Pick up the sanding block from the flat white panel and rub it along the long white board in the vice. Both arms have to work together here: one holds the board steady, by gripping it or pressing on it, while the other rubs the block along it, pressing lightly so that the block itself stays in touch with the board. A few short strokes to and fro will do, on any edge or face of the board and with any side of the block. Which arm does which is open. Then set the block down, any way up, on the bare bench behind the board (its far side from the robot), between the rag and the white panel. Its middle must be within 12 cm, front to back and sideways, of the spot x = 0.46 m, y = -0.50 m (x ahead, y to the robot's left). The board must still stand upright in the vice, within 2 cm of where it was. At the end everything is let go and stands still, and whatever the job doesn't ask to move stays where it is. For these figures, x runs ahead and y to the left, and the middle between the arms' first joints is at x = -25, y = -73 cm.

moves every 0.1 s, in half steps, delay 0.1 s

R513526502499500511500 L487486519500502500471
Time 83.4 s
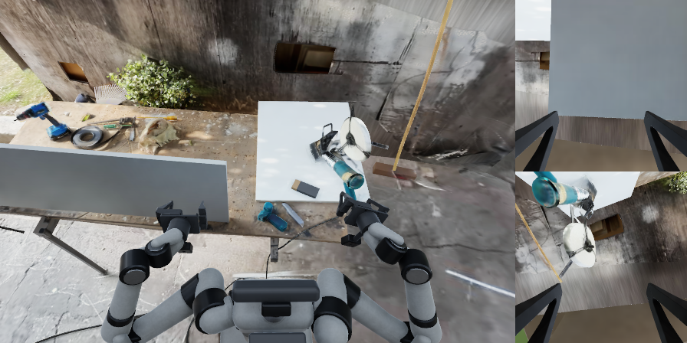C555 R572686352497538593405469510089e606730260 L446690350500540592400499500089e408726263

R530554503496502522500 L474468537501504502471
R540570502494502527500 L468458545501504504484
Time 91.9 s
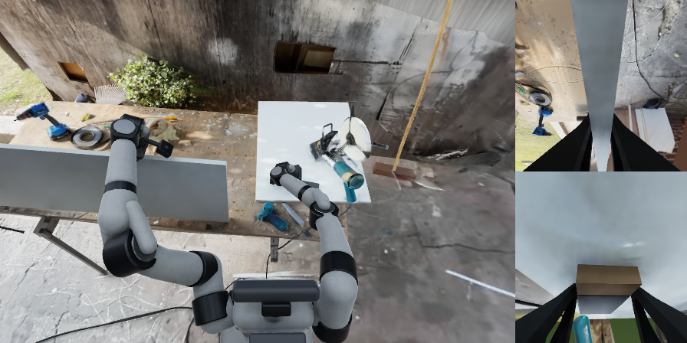C555 R549781420547589499508497600056e550701343 L400682384464593502493499400016e436639294

R499502498500500500460 L496500501502500499485
R501504498498500501460 L498500501502500499485
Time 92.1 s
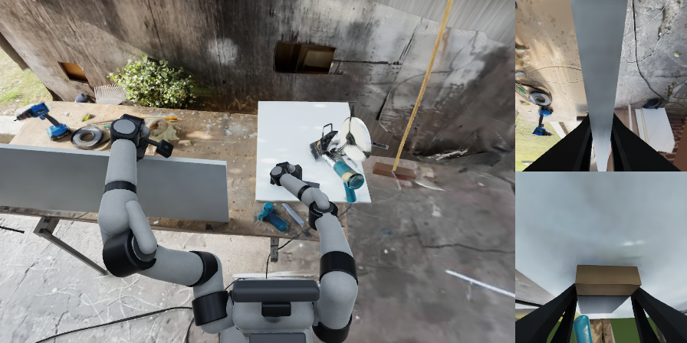C555 R550781420547588499508497600055e550700343 L400682384464593502493499400017e436639294

R499504498498500501460
hold
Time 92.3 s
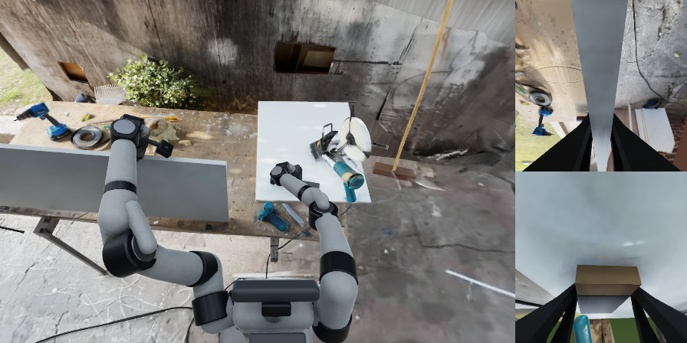C555 R550781420547588499507497600055e550700343 L400682384464593502493499400017e436639294

R499502496
R501502496
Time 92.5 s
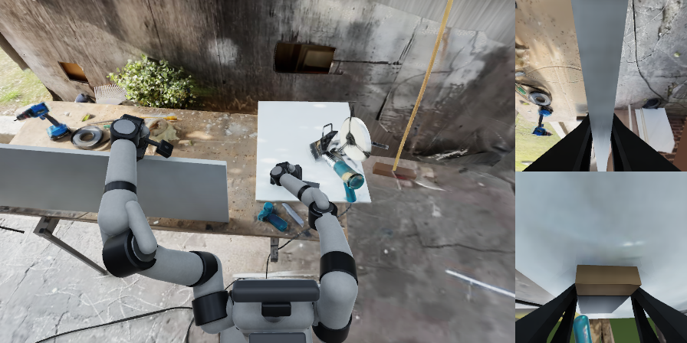C555 R550781420547588499507497600055e550700343 L400682384464593502494499400017e436639294

R501504498
R501504498
R499504496
R501502496
R499502496
hold
R501504498
R501504498
R499504496
R501502496
R499502496
hold
R501504498
R501504498
R499504496
R501502496
R501502496
R501504498
R499504496
R499504496
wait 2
R499482496
R497462497
R485422492501496498490
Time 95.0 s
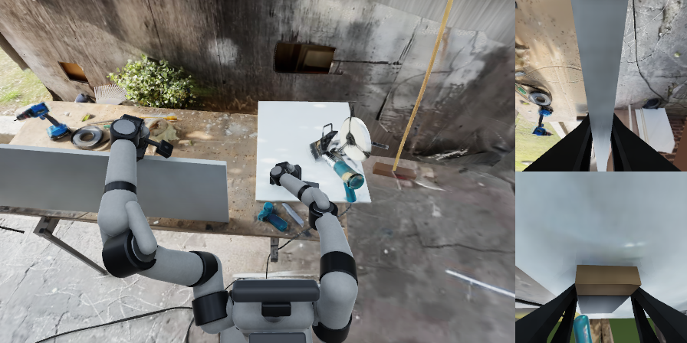C555 R548780420546589499506498600055e550699343 L400682384464593502493500400017e436639294

R483392486503492497490
R475380478503484497490
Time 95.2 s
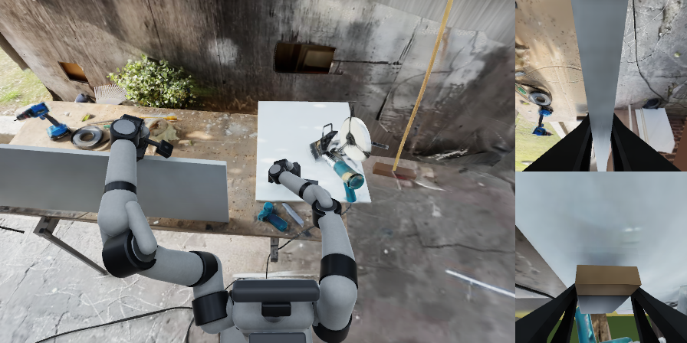C555 R546772418547588501503498600055e553694342 L400682384464593502493500400017e436639294

R478380475505478496490
R478386469507474494490
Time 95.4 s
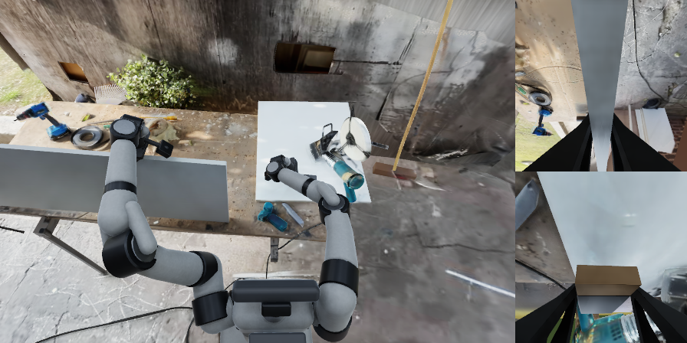C555 R542760416547588506495496600055e556685340 L400682384464593502493500400017e436639294

R478390467507470494490
R473390464505466494490e520406450
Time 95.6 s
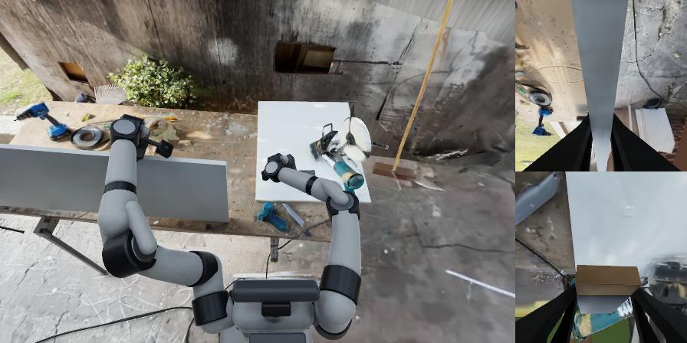C555 R539749413548587513484494599055e560676336 L400682384464593502493500400017e436639294

R472392463505466494490e516408443
R469390467508464493490
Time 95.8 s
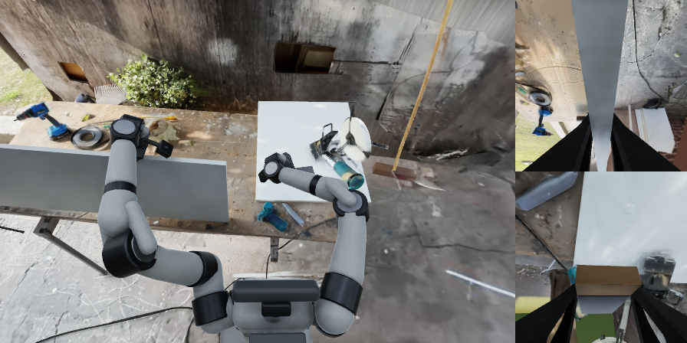C555 R535739408548586519472494596055e562667331 L400682384464593502493500400017e436639294

R469396466509462495490
R468404464509464495490
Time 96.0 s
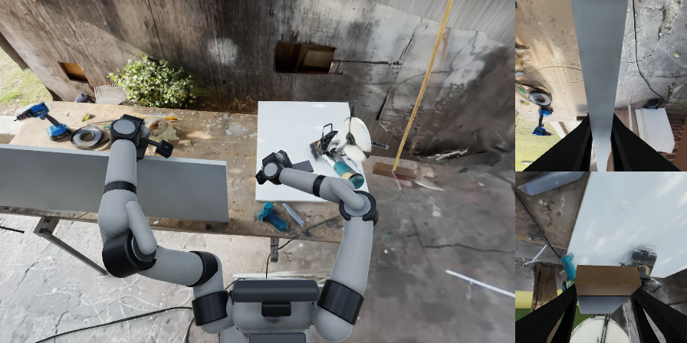C555 R531729405547584528458493591055e564660326 L400682384464593502493500400017e436639294

R468406464509464495490
R462408465507462496490
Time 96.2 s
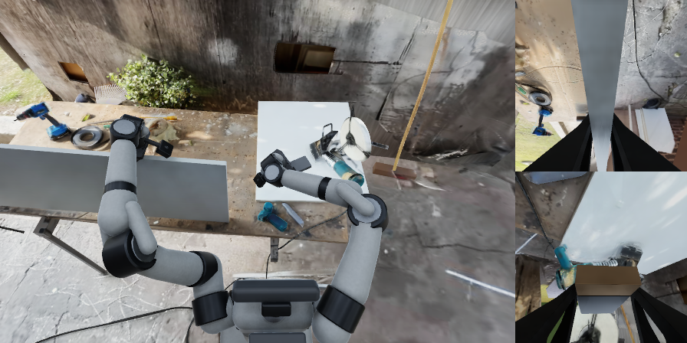C555 R528720401544582536446492584055e566654320 L400682384464593502493500400017e436639294

R462412465507462496490
R462416465507464496490
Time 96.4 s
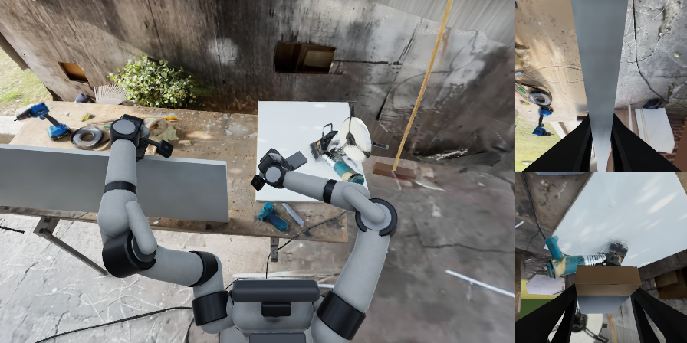C555 R523711397540581544434492575055e568650314 L400682384464593502493500400017e436639294

R462420463507464496490
R458420465507462496490
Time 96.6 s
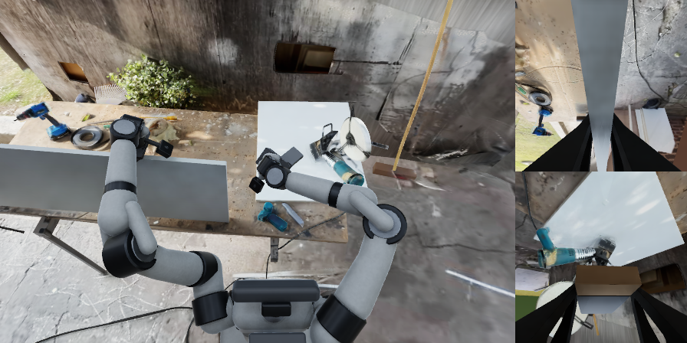C555 R519703393535579550424492565055e570647309 L400682384464593502493500400017e436639294

R455424463507462496490
R454428464507464496490
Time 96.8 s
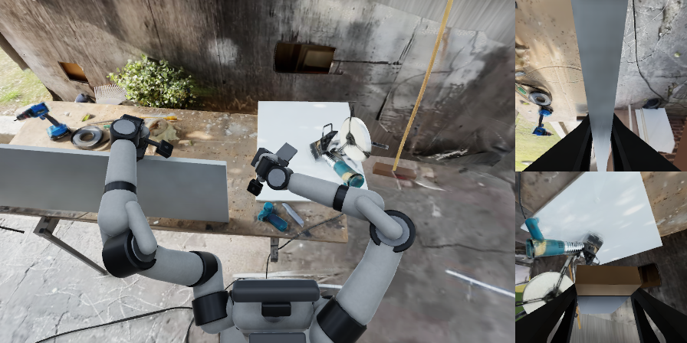C555 R514696390529577557416492553055e572645305 L400682384464593502493500400017e436639294

R449430463507462496490
R445434462507462496490
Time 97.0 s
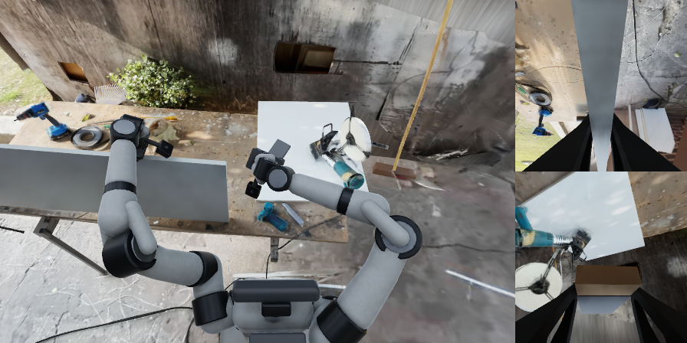C555 R509689386522576562409493541055e573643302 L400682384464593502493500400017e436639294

R441438464507462496490
R440452468505468496490
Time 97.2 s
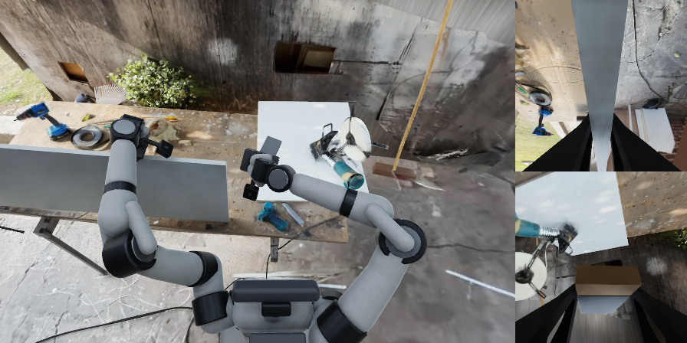C555 R503682382514574566404494527055e573642300 L400682384464593502493500400017e436639294

R441462472504472499490
R442470476503474497490
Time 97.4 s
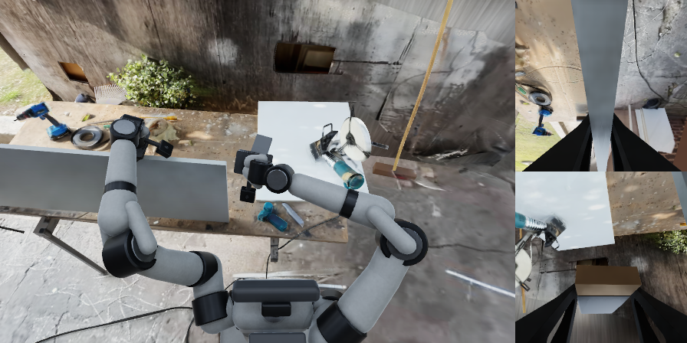C555 R497677379507572569401495516055e572641300 L400682384464593502493500400017e436639294

R436476482503478497490
R431486485504484499490
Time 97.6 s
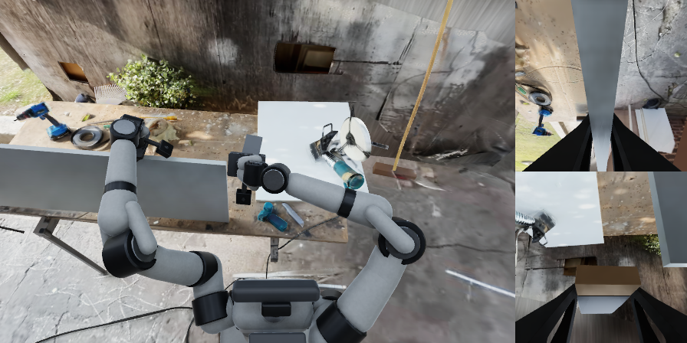C555 R491675377502572570400496507055e571641301 L400682384464593502493500400017e436639294

R424492485504482499490
R447492491502488499490e477504528
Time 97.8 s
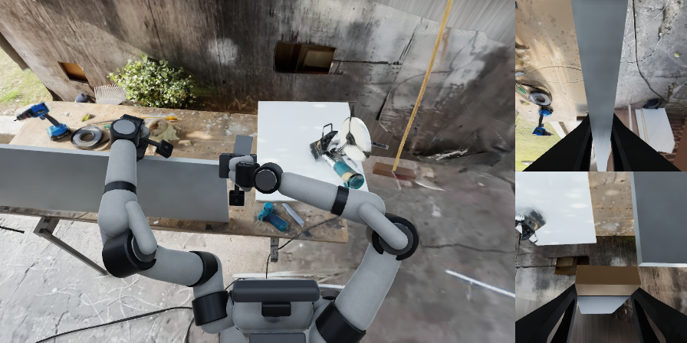C555 R486674375499571570400496503055e568640302 L400682384464593502493500400017e436639294

R454500499502494499490e474508531
R456514505
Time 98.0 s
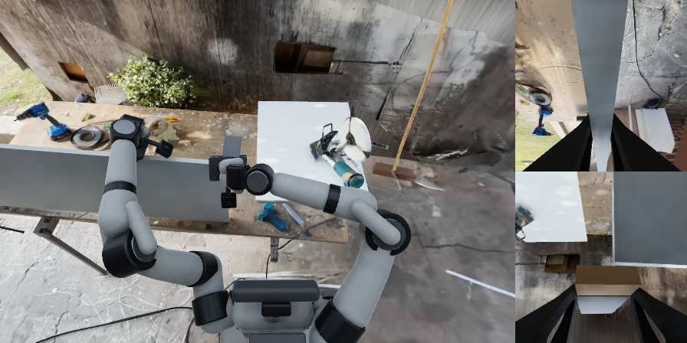C555 R477672373495570571400496496055e564640305 L400682384464593502493500400017e436639294

R453516504
R461512501
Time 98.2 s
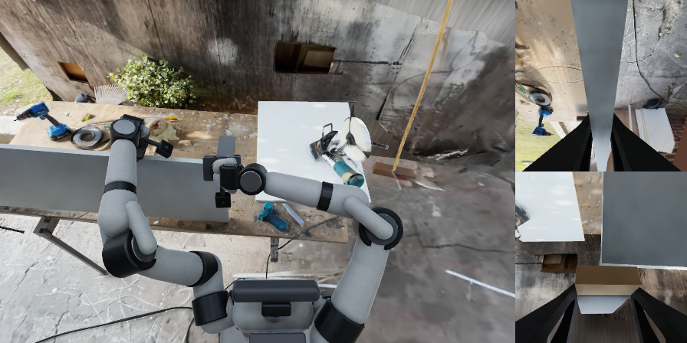C555 R472674374494570571400496495055e561641308 L400682384464593502493500400017e436639294

R473508506500500500490
R481504506
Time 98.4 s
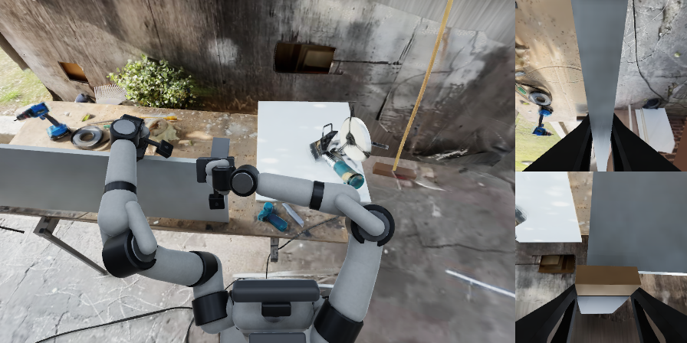C555 R468675374494570571400497495055e558641309 L400682384464593502493500400017e436639294

R487506506
R490508507
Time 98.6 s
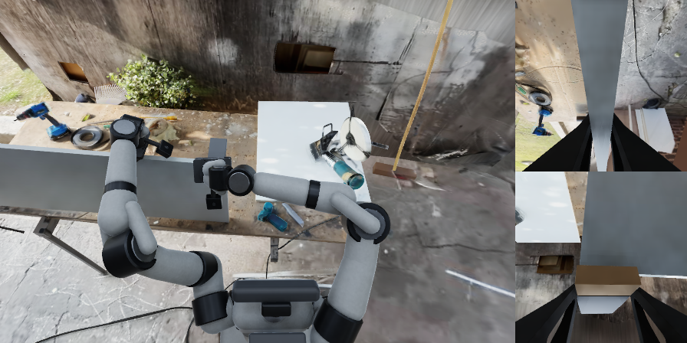C555 R466675374494571571400497494055e557641310 L400682384464593502493500400017e436639294

R490508507
R490506509
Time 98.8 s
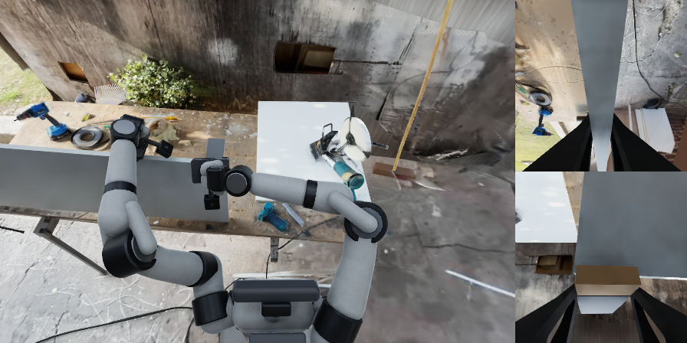C555 R465676374493570571400497494055e555642311 L400682384464593502493500400017e436639294

R490508509
R492508509
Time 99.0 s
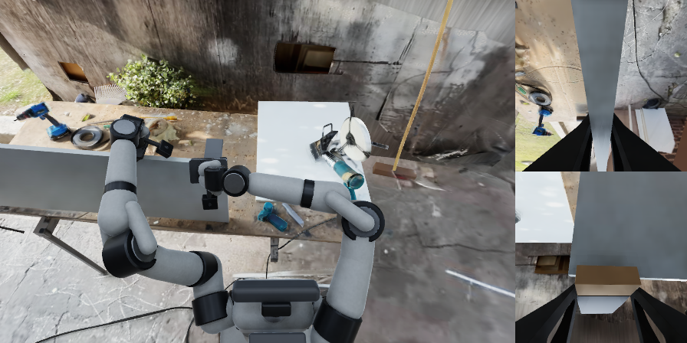C555 R463676374493570571400497494055e554642312 L400682384464593502493500400017e436639294

R495506506
R500502506
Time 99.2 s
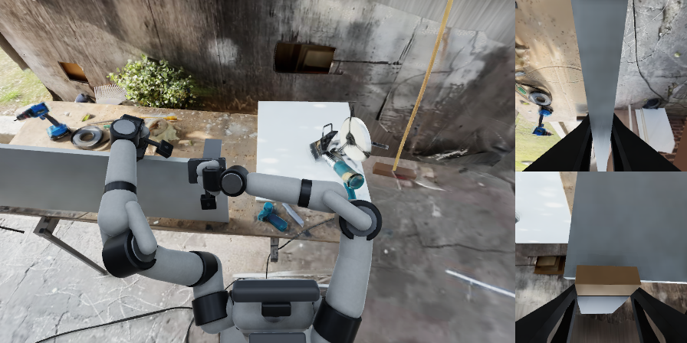C555 R462677374493571571400497494055e553642312 L400682384464593502493500400017e436639294

R504500507
R506500507
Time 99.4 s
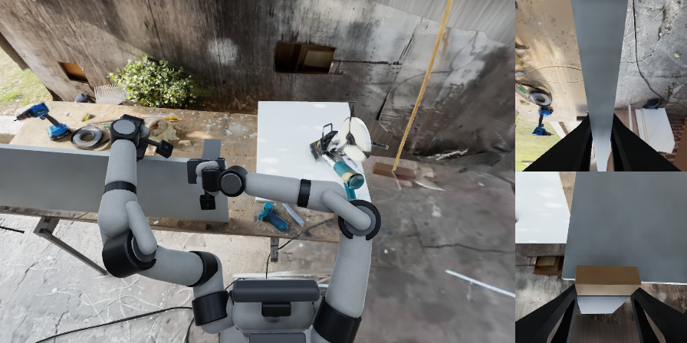C555 R462677375493570571400497494055e553642312 L400682384464593502493500400017e436639294

R504500505
R504500505
R504500505
R504500505
R506500505
R506500505
R503500503
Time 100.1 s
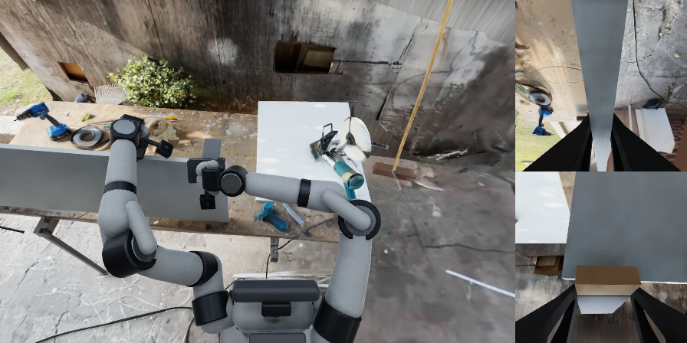C555 R462677375494570571400496494055e553642312 L400682384464593502493500400017e436639294

hold
R503500503
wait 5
R492504502502498499490
R482510510503496497490
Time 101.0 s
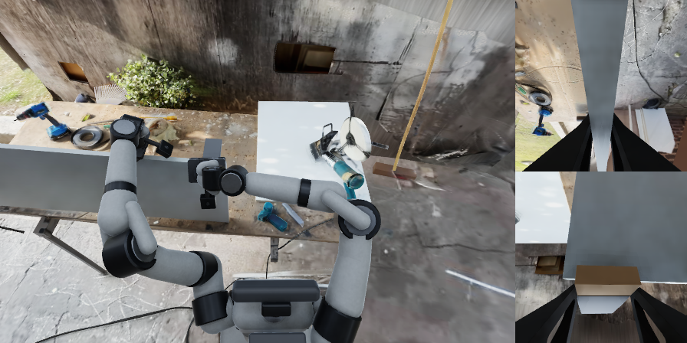C555 R462677375494570571400496495055e553642312 L400682384464593502493500400017e436639294

R476514509
R475512506499494498490
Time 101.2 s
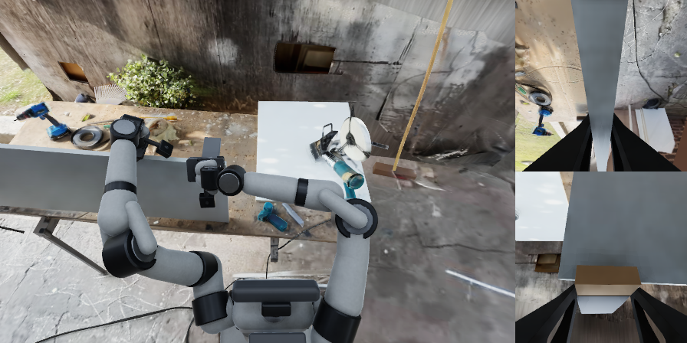C555 R462678377495569572400498495055e552643313 L400682384464593502493500400017e436639294

R473510500498494499490
R472510496498492499490
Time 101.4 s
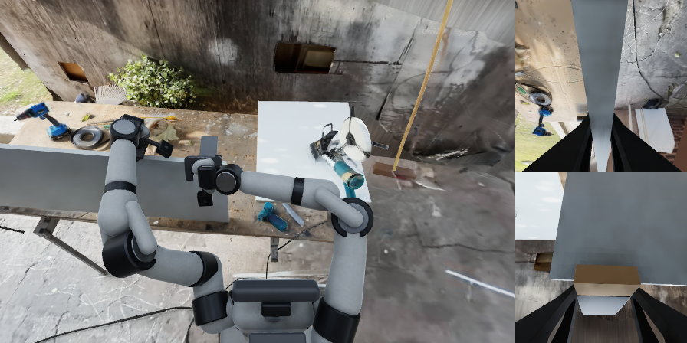C555 R459678378495569573400498495054e549643314 L400682384464593502493500400017e436639294

R491512490498496501490
R510516491
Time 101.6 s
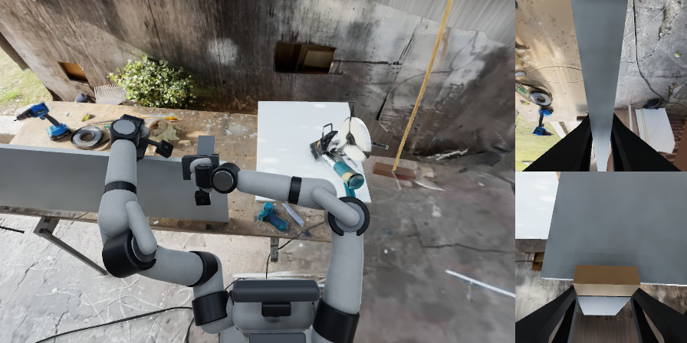C555 R458678379494568573400498494053e548643315 L400682384464593502493500400017e436639294

R522516491496500501490
R532514495496504501490
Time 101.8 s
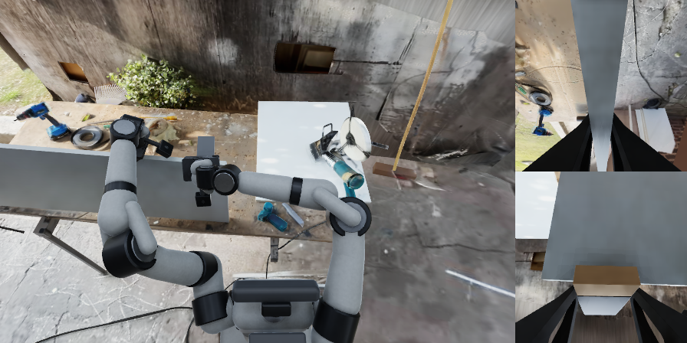C555 R458678378493568573400497493053e549643314 L400682384464593502493500400017e436639294

R534514496496506501490
R536514495496506499490
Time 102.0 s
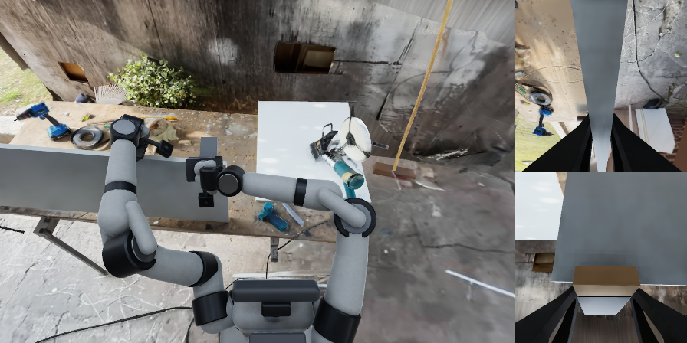C555 R461679378493568573400496494053e552643314 L400682384464593502493500400017e436639294

R534512494498506499490
R536512493498506499490
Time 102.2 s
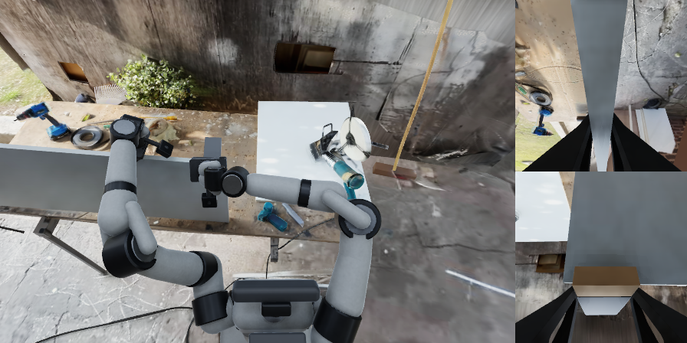C555 R464679377494568573400496496053e554643313 L400682384464593502493500400017e436639294

R534514496496506499490
R535516500496506501490
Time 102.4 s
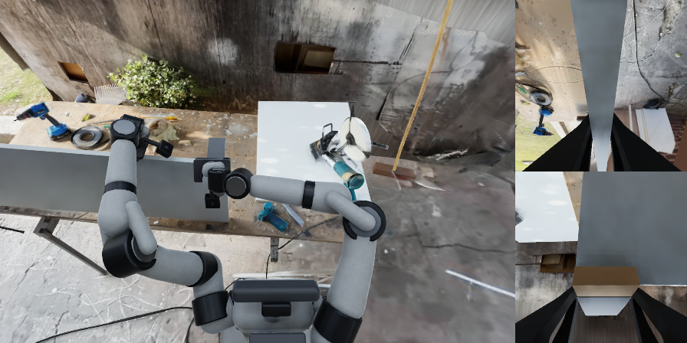C555 R467679377495568573400495498052e556642311 L400682384464593502493500400017e436639294

R535514500498506501490
R536514495498506499490
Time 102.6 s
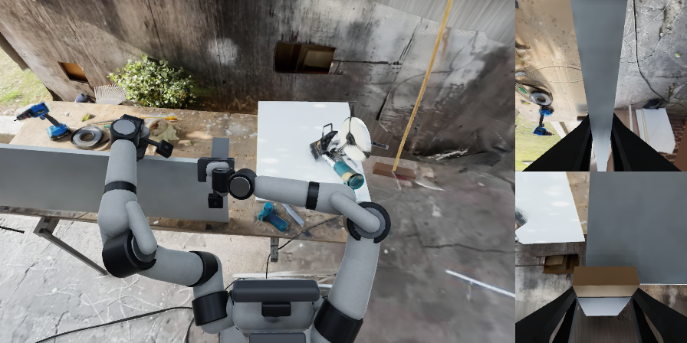C555 R469679377496568573400494500052e558642311 L400682384464593503493500400017e436639294

R536512493496506499490
R537512491496506499490
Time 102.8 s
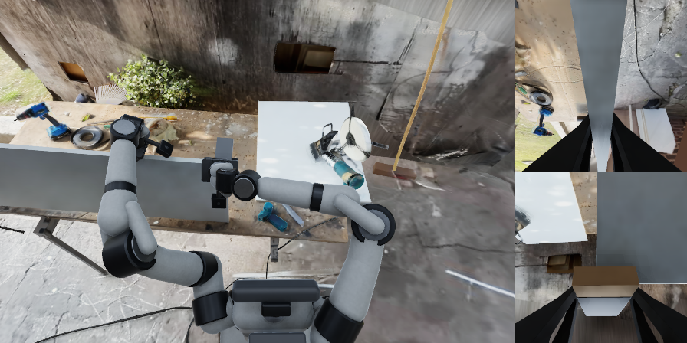C555 R473679377497568573400494502052e560642309 L400682384464593503493500400017e436639294

R515512495
R492510500498498499490
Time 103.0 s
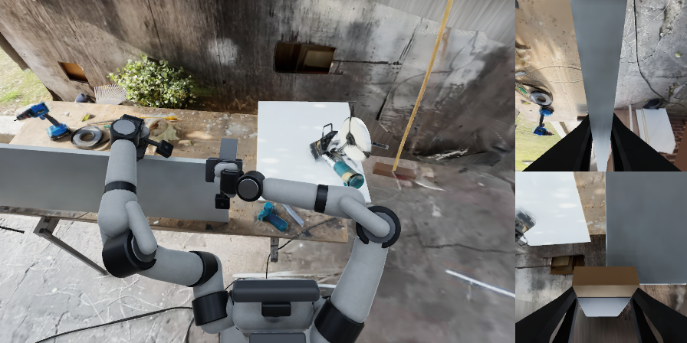C555 R475680377498569573400494503052e562642308 L400682384464593503493500400017e436639294

R477510501497494497490
R470510497497492497490
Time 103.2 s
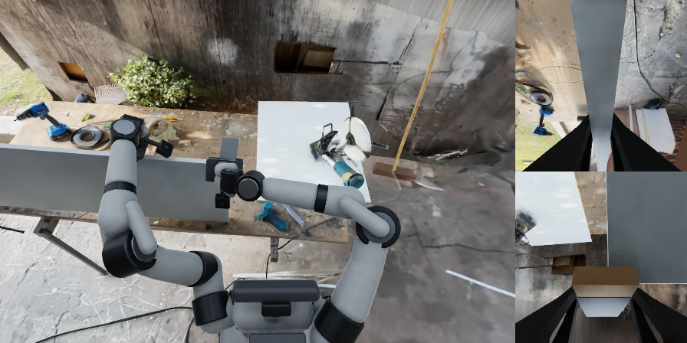C555 R475680377499569573400494504052e562642308 L400682384464593503493500400017e436639294

R460514498496490495490e475510526
R458512494497490497490
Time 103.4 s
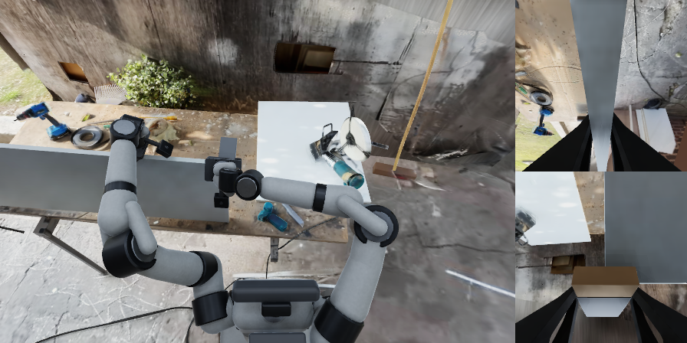C555 R473679378498569573400494503052e560642309 L400682384464593503493500400017e436639294

R469510495497492497490
R468512499497492497490
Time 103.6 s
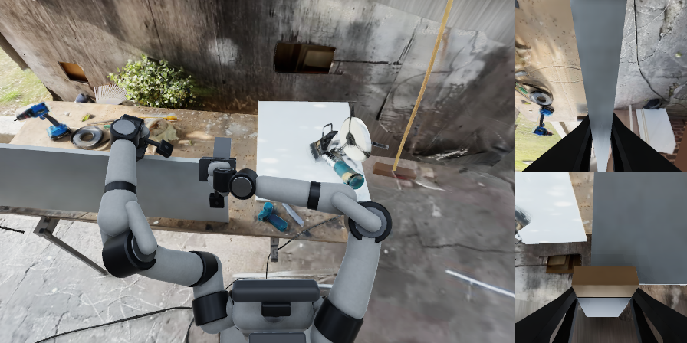C555 R470679377497569573400495501052e558643311 L400682384464593503493500400017e436639294

R468510497498492499490
R467514495497492497490
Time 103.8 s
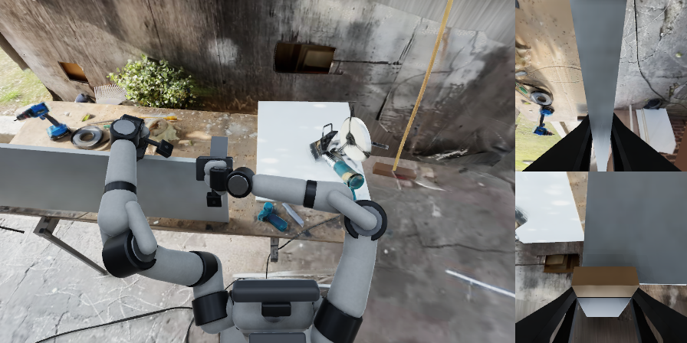C555 R468679378497568573400496500052e556643312 L400682384465593503493501400017e436639294

R467512493497490497490
R456522499494488495490e468508518
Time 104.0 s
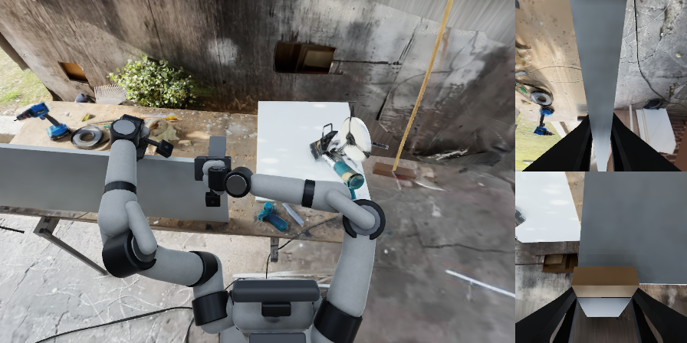C555 R467679378497568573400496499052e555643313 L400682384465593503493501400017e436639294

R455520497497490497490
R464518498497490497490
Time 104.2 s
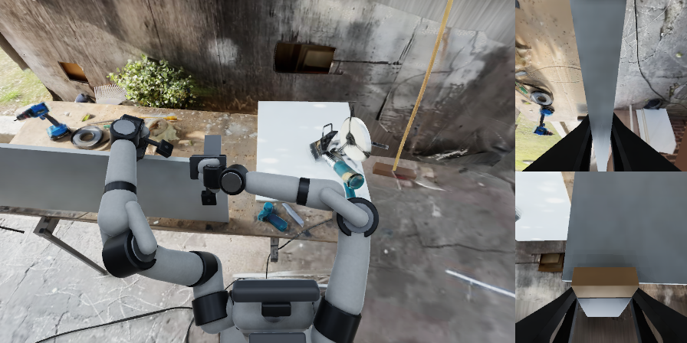C555 R463678379496568573400496497052e552644314 L400682384465593503493501400017e436639294

R463522496497490497490
R464524492495490497490e477510515
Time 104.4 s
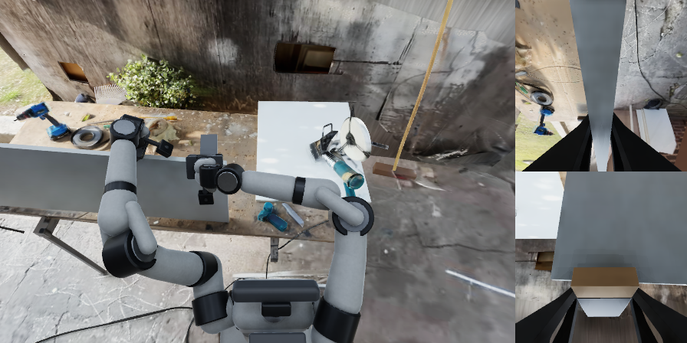C555 R460678380495568574400497496052e550644315 L400682384465593503493501400017e436639294

R481526493493494498490
R508530493494498500490
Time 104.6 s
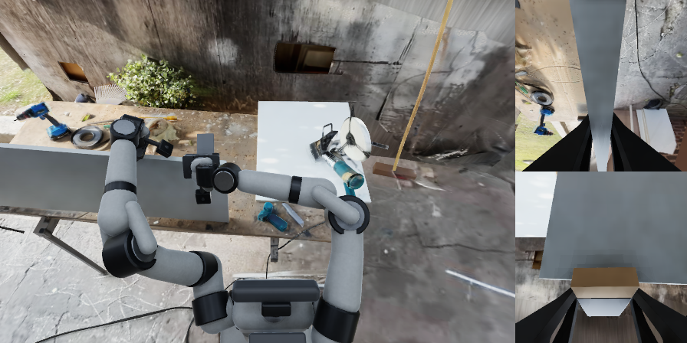C555 R458678380494567574400497495052e548644316 L400682384465593503493501400017e436639294

R522526489
R532528488493502498490
